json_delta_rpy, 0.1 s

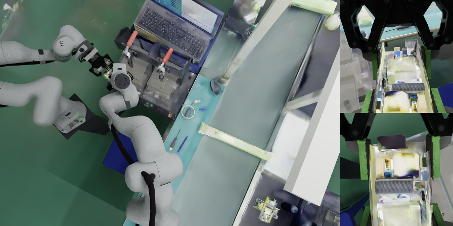R 328 280 198, -1 43 -90, 100 2 0, 61. L 327 329 205, 2 -95 -31, -100 -2 0, 61. Camera 274 -223 1441, 11 12 -99, 71 -70 0

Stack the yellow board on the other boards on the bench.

{"right": {"grip": 0.23}, "left": {"grip": 0.31}}
